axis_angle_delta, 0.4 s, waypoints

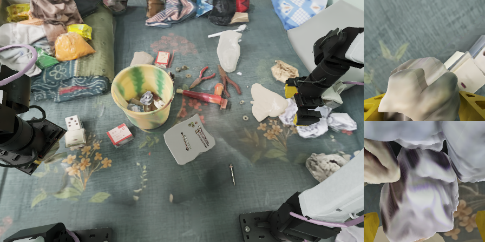R 322 -394 58, -5 -4 -100, -99 13 4, 94. L 217 309 100, 15 20 -97, 86 -50 3, 58. Camera 48 18 552, 45 -9 -89, -9 -99 6

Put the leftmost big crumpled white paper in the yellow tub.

right position: 0.5 -0.5 -3.1; rotation: -0.48 -0.84 0.23 2.1; gripper: 9.4
left position: 1.2 -3.1 2.6; rotation: 0.04 0.00 -1.00 22.5; gripper: 3.2
